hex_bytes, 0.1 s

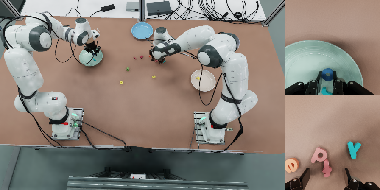R 127 1187 798, 0 100 0, 75 0 -66, 70. L -398 1169 855, 0 100 0, 100 0 -4, 25. Camera 1198, 1 93 38, 100 -1 0

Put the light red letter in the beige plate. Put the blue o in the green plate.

800800800800800800369800800800800800800FFD
